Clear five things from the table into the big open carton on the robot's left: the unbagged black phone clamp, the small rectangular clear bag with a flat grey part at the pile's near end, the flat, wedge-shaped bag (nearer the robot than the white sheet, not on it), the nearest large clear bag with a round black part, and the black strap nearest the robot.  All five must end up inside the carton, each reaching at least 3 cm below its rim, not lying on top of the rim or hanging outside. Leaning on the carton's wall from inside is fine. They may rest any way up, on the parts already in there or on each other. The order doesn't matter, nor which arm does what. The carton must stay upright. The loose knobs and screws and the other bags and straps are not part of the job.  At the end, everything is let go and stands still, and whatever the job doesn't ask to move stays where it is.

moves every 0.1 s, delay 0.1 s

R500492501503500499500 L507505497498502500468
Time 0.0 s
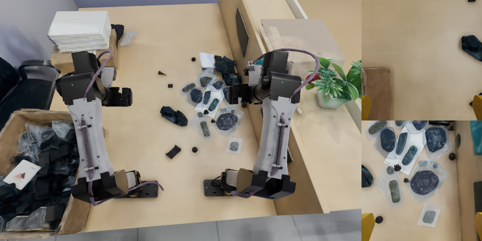C563 R567649353498587550600500505094 L445649349498588547600501502094

R500483501506501499500 L514510494496505499468
R501466502511501497500 L528520487492510499485
R500450503517501496500 L540526481490514499500
R500440502520502495500 L550532475488518501500
R499439501520502495500 L553535473488520502500
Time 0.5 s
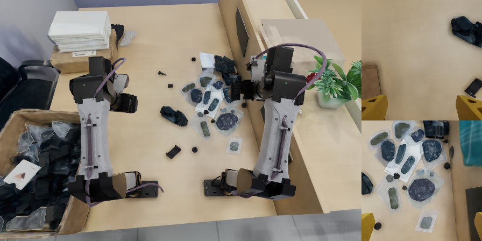C563 R567640355501581558600496504094 L455658346505593536599500488063

R499438500521503496500 L553539472487522503500
R500440499520503496500 L551542473487522504500
R500445500519503497500 L549544475489522505500
R500447501518503497500 L548545477490522506500
R500458502514502498500 L545548478490521507500
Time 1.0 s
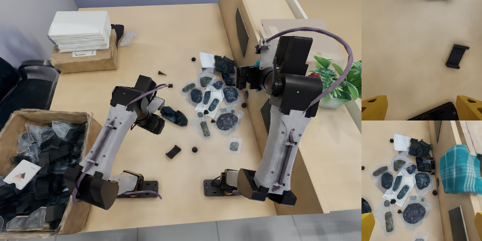C563 R567617355507563577599488501094 L479676334509599514588498453063

R500467502511502499500 L543551480490519508500
R500479501507502500500 L534549483491515508500
R499486500505502500500 L526545486493511507500
R499490499504501501500 L517534491496507505500
R499491499504501501500 L511525493498504504500
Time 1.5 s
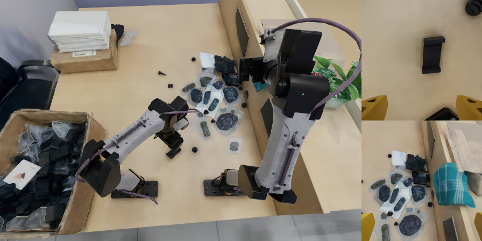C563 R567609356510556582599485498094 L496698326501600499571498430063

R499491499503501501500 L505513497499502503500
R499492498503501501500 L502506499
R499493498 L501502500
R499496498
R499496498
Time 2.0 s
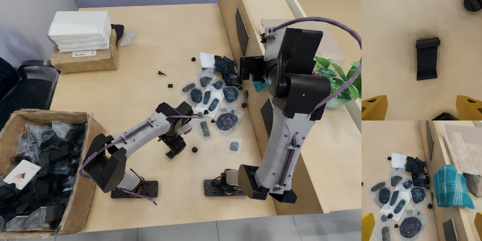C563 R567608356510554583599486497094 L497701325499600498570499429063

R500498499
hold
hold
hold
hold
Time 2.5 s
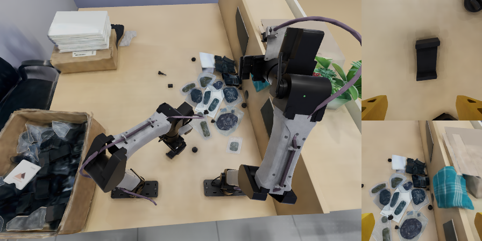C563 R567607356510553584599486497094 L497702325498600498570500429063

L502509500
L503518499
L502530496
L501535495
L499534495499500501500
L498530496
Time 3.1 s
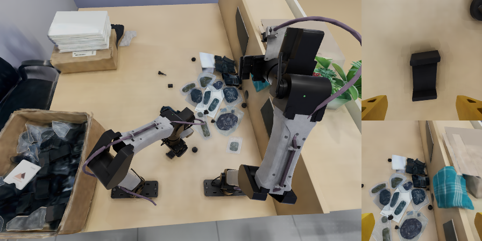C563 R567607356510553584599486497094 L499712325499600499570500429063

L498524496
L498521497
L498515497
L498511498
L499505499
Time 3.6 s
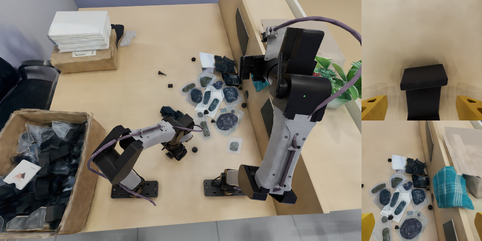C563 R567607356510553584599486497094 L499722324499600499570500429063

L499503499
hold
hold
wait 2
L499500499499501500460
L500500499500501500460
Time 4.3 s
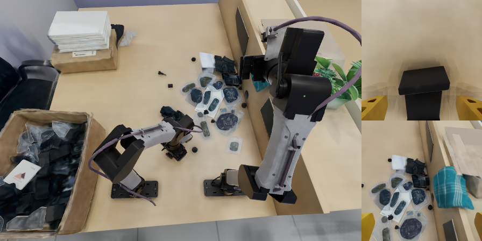C563 R567607356510553584599486497094 L499722324499600499570500429053

L500500500500501500460
L500500499500500500467
L500500499500500500467
L500500499500500500467
L500489499
L499479499
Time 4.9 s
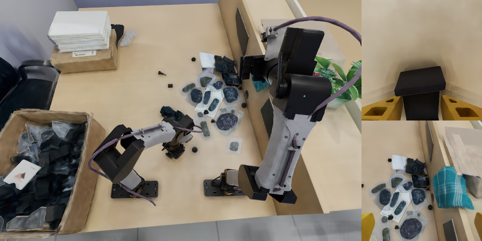C563 R567607356510553584599486497094 L499722324498600499570500429035

L497457501
L501437508504498496490
L505436514507497493490
L503447514507497493490
L501468510505497495490
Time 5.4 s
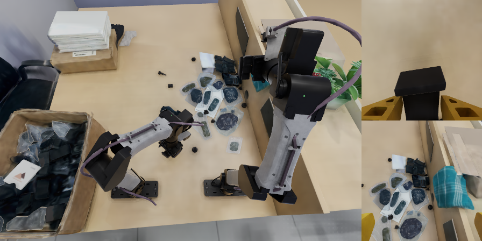C563 R567607356510554584599486497094 L495708321495600495571500429035

L503480509505498496490
L504485509504499496490
L504486508504499496490
L504486508504499496490
L504486508504499496490
L504488507504500497490
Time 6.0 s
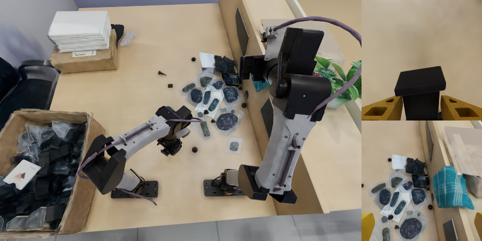C563 R567607356510554584599486497094 L495703322497600497572500431035

L502493504
L501497501
L500499500
hold
L494493504500497500490
L488487507500493500490
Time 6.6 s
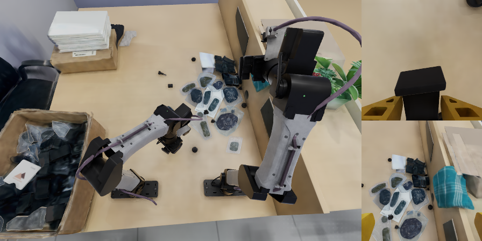C563 R567607356510554584599486497094 L495701323498600498573500431035

L476475515501486499490
L468466519502481498490
L459459523504476498490
L454456525506473497490
L453460523507473497490
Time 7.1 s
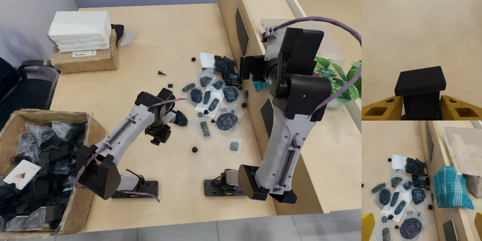C563 R567607356510554584599486497094 L480686331500600500590500457035

L455464520508475498490
L461472514507479498490
L465477512507482499490
L462479507508481499490
L456479503508478500490
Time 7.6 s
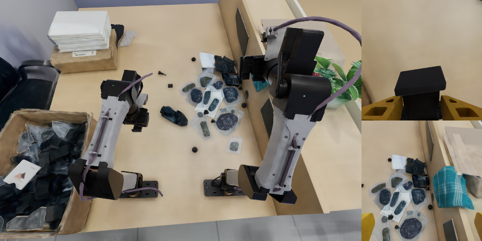C563 R567607356510554584599486497094 L461672338501599512600501490034

L445479492508472501490
L438481485507467501490
L435487475505464501490
L435491470503463501490
L437496464501463500490
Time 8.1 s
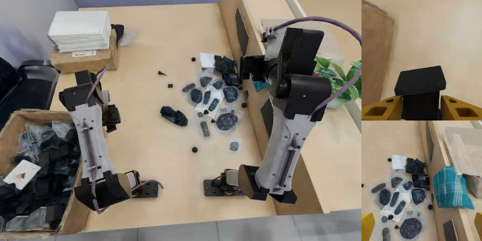C563 R567607356510554584599486497094 L437665332492598520594501535034

L438498462501463500490
L440500460500464500490
L440501460499465499490
L440507462499468497490
L440511463498471496490
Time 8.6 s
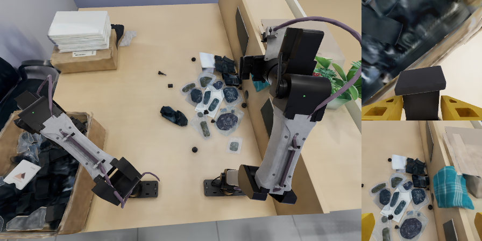C563 R567607356510554584599486497094 L410663314481597513560501580034

L449523470498478494490
L457532476497483492490
L472547484496489488490
L483559490496493485490
L495562495496497484490
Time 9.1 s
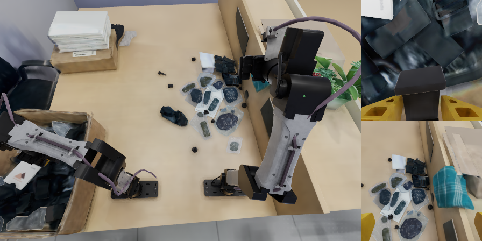C563 R567607356510554584599486497094 L391672302484599505534501594034

L502560497496498484490
L504547499497499487490
L505539499497499488490
L505528499498499491490
L505522499499499493490
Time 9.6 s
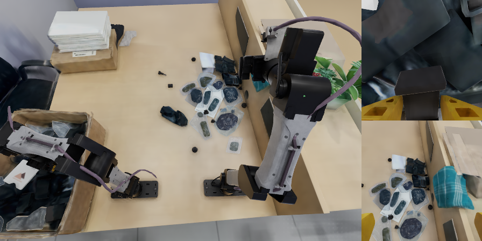C563 R567607356510554584599486497094 L389687301497600501533500594034

L505517499499499495490
L505516499499499495490
L505516499499500495490
L505516500499500495490
L504513500499500495490
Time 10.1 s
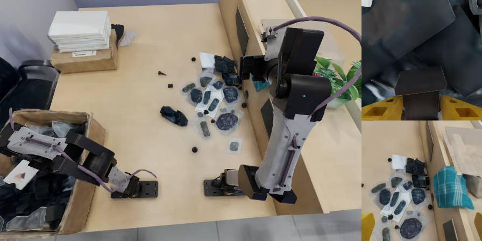C563 R567607356510554584599486497094 L390689301499600500533500594034

L502508500500500497490
L501504500
hold
hold
hold
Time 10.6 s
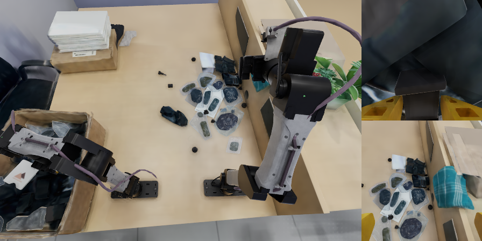C563 R567607356510554584599486497094 L390692301502600499533500595034

hold
L500499500500500500540
L500498500500500500540
L500489501500500502540
L500480501501500504519
L500458503502502509513
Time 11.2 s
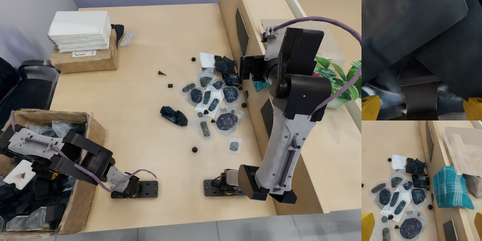C563 R567607356510554584599486497094 L391692300503600499533500595086

L499437506504504515500
L506431516505513518500
L516436524505521517500
L531456535503533512500
L538471540501541510500
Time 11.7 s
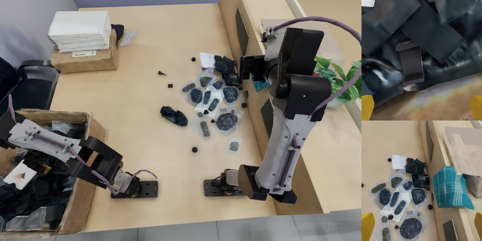C563 R567607356510554584599486497094 L395674305492600503545501589090

L544481543500547508500
L547488541499550506500
L549495538498551504500
L549498537497551503500
L549499535497551503500
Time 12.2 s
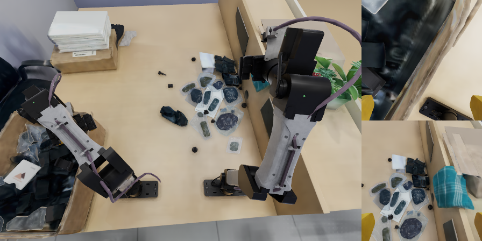C563 R567607356510554584599486497094 L413669324489599510589506544090

L549500533497551504500
L550502532497551504500
L549504532497551503500
L548507533496550503500
L547510534496551503500
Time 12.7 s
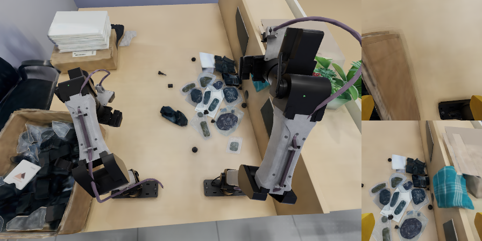C563 R567607356510554584599486497094 L434670339494599512597509476090

L548509534497550503500
L548507533497549503500
L542504531499543503500
L536502529500537503500
L536502528500536502500
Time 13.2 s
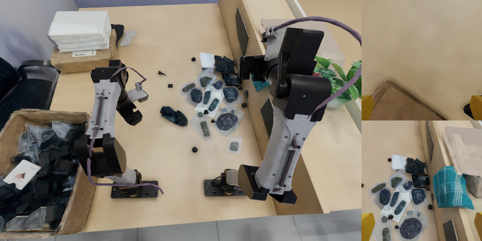C563 R567607356510554584599486497094 L454678351499600505564505423090

L540504530500537502500
L550512535499543502500
L558518538499547502500
L562526539499547501500
L562530538499545501500
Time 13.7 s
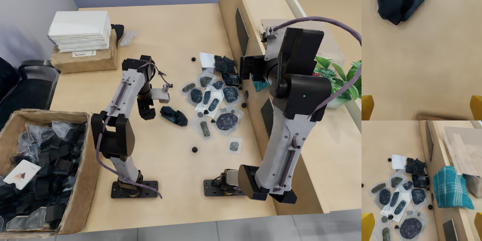C563 R567607356510554584599486497094 L476688365498600499510499400090

L554530532500538500500
L548529527501531500500
L535521519502522500500
L527515515502516499500
L516504511502510499500
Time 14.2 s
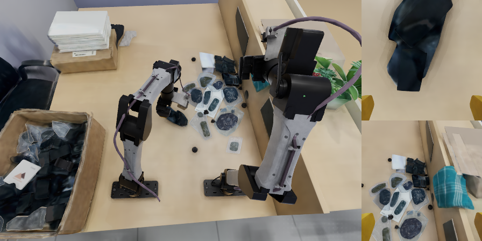C563 R567607356510554584599486497094 L492701373497600497474496403090

L510497509503506499500
L508494507503503499500
L508493506503502499500
L508493506503502499500
L508493506503502499500
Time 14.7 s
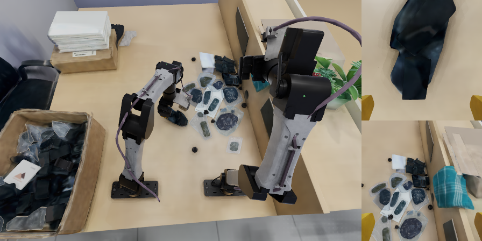C563 R567607356510554584599486497094 L494703374497600497470496405090

L506495504502502499500
L503498502
hold
hold
hold
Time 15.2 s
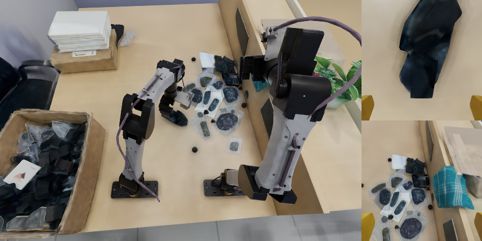C563 R567607356510554584599486497094 L495702376498600499468499405090

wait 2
L501509498
L503518498
L503531495
L501541488496500502500
L499542487496500502500
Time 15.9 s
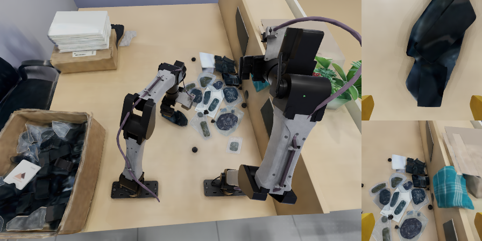C563 R567607356510554584599486497094 L497706377499600503467502406090

L498539488496499502500
L496533489496499502500
L495528490496498502500
L495523490496498502500
L496519490497498501500
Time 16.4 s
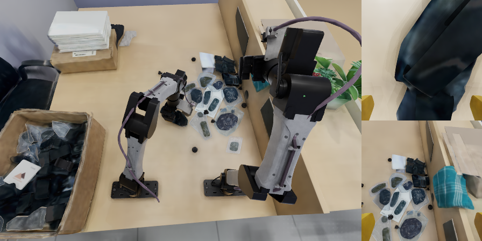C563 R567607356510554584599486497094 L498718376499600502466501406090

L496514491497498501500
L496511491497498501500
L496509491497498501500
L496509491497498501500
L496509491497498501500
L496508491497498501500
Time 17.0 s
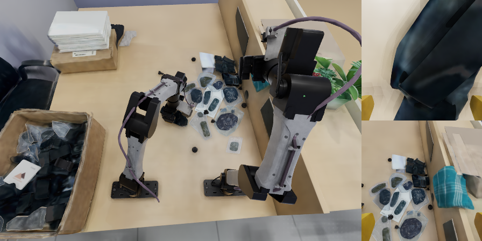C563 R567607356510554584599486497094 L498720376499600501466501406090

L497506493
L498503497
L499501498
hold
hold
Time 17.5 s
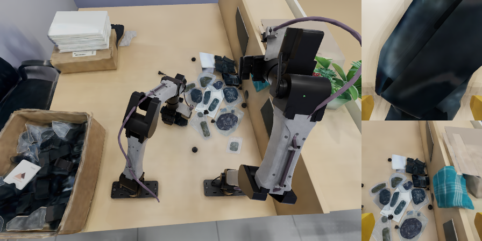C563 R567607356510554584599486497094 L497722374498600499467498406090

hold
hold
L500499501500500500460
L500499501500500500460
L500499501500500500460
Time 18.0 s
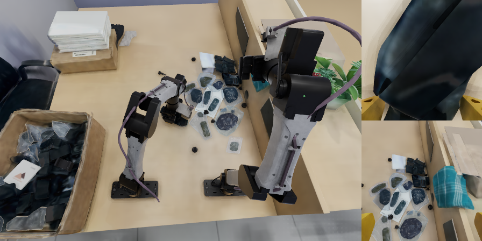C563 R567607356510554584599486497094 L497722374498600499467498406060

L500499501500500500460
L500499501500500500461
L500499501500500500474
L500499501500500500474
L500499501501500500474
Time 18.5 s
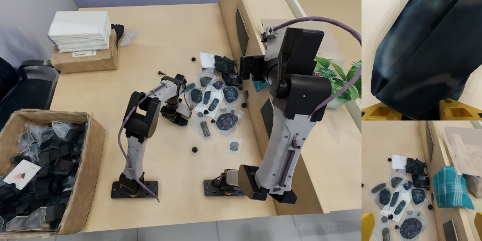C563 R567607356510554584599486497094 L497722374498600499467498406027

L500489501
L500478500
L498457500
L497437503504499498490
L497435506507499497490
L497438507510499496490
L498456507509499497490
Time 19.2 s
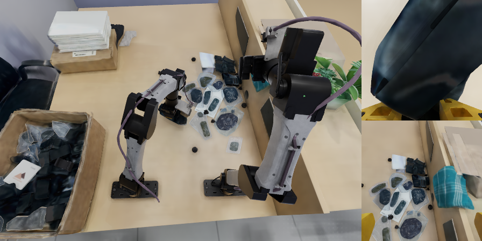C563 R567607356510554584599486497094 L495710370495600493468492406027

L498472506507500498490
L500481506506500498490
L499482505505500498490
L500482505505500498490
L500482505505500498490
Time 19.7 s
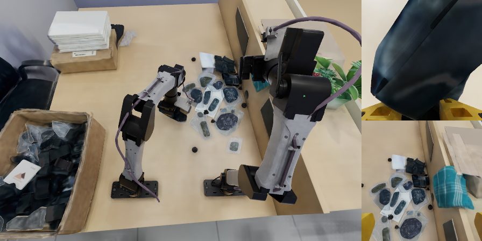C563 R567607356510554584599486497094 L495705371496600495468494405027

L500484505505500498490
L499487504504500499490
L499494502
hold
hold
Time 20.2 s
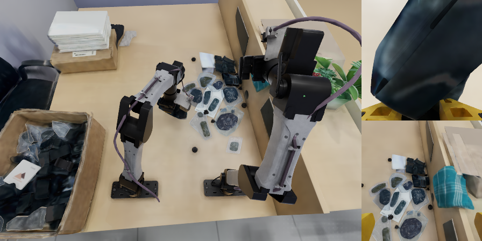C563 R567607356510554584599486497094 L495700372498600500469499405027

hold
L494494498500498500490
L488487496500496500490
L474473491502491500490
L464461488504487499490
L452456481505481499490
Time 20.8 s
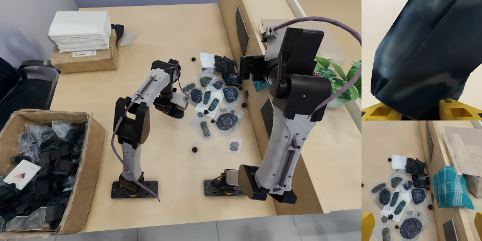C563 R567607356510554584599486497094 L488693370498600500475500403027

L445459475505477499490
L443469470504473499490
L444477468503471499490
L451485470502472499490
L457491472501474499490
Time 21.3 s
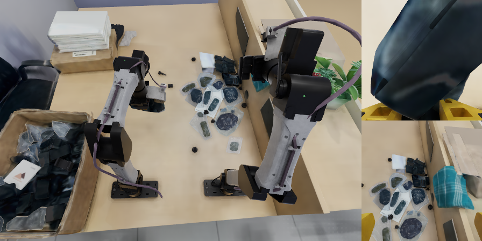C563 R567607356510554584599486497094 L465675361500599511506511401027

L462495474500475499490
L464498474500476498490
L457497467501470498490
L451495460502464498490
L447495453502458498490
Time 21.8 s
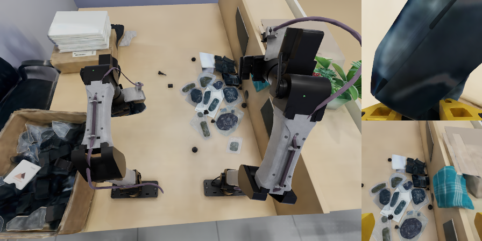C563 R567607356510554584599486497094 L446667350495598518542518411027

L447497450502456497490
L449502447501454497490
L452505447500453496490
L456507447500453495490
L458508447500453495490
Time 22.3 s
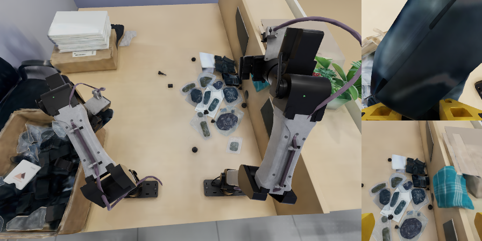C563 R567607356510554584599486497094 L422662327483597520586524456027

L460510446500454494490
L462511446500454494490
L461512444501454494490
L459511443501454494490
L455513443502456493490
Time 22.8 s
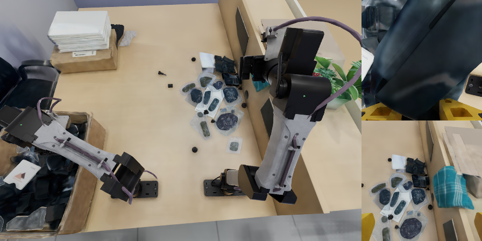C563 R567607356510554584599486497094 L404661302476597508595522520027

L451512444503457495490
L456521451502464494490
L462531458502470492490
L473547471502479488490
L480557480502485485490
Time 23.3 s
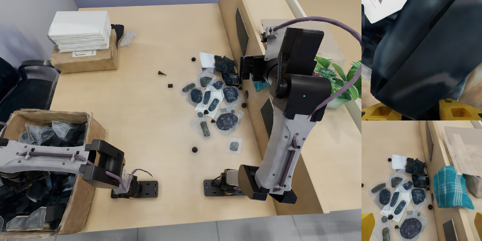C563 R567607356510554584599486497094 L388668280481598498574515566027

L492561491502491483490
L499561496502495482490
L502550500502497486490
L503541500501497488490
L503530501501498491490
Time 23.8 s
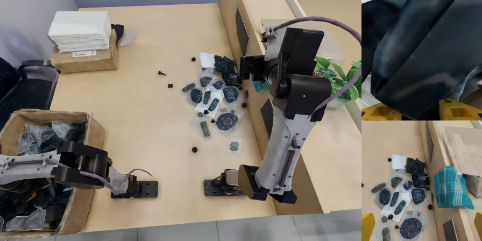C563 R567607356510554584599486497094 L383685276495600498569505572027

L503523501501498493490
L503519501501498494490
L504518501501498494490
L504518501501498494490
L504518501501499494490
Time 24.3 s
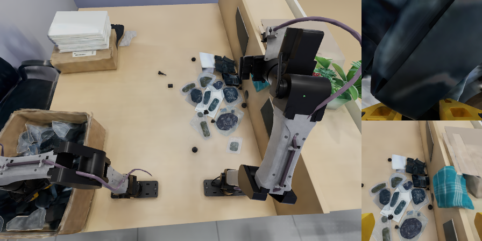C563 R567607356510554584599486497094 L384688276498600498569503573027

L503514501501499495490
L501508501
L500503501
hold
hold
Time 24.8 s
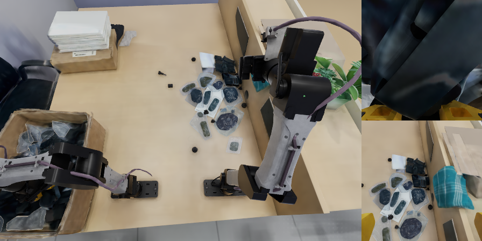C563 R567607356510554584599486497094 L384691276502600499568500573027

hold
L500500501500500500540
L500499501500500500540
L500490500500500502540
L500481500500500504530
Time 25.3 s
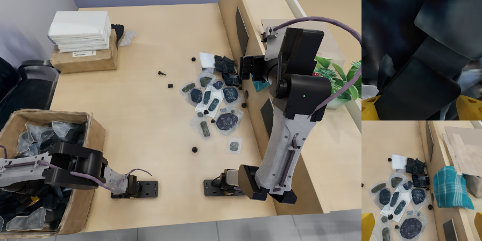C563 R567607356510554584599486497094 L384691276502600499568499574067

L500460502499501509523
L499440504499501515509
L504432514499504518500
L512436523499507518500
L526455539500513513500
